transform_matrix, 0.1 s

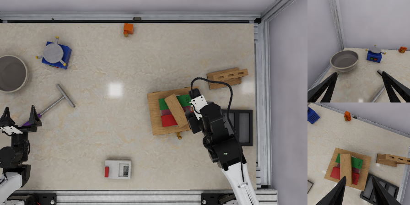R 386 -247 225, 53 24 -81, 41 -91 0, 58. L 380 402 134, 99 6 -11, 7 -100 5, 96. Camera 355 -94 1230, 5 -1 -100, 0 -100 1
right matrix: 0.739 0.413 0.532 0.386 0.334 -0.911 0.243 -0.247 0.585 -0.002 -0.811 0.225; gripper: 0.058
left matrix: 0.108 0.069 0.992 0.380 0.055 -0.996 0.063 0.402 0.993 0.048 -0.112 0.134; gripper: 0.096

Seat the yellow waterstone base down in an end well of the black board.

right matrix: 0.847 0.436 0.305 0.368 0.408 -0.900 0.156 -0.225 0.342 -0.007 -0.940 0.207; gripper: 0.057
left matrix: 0.108 0.069 0.992 0.380 0.055 -0.996 0.063 0.402 0.993 0.048 -0.111 0.134
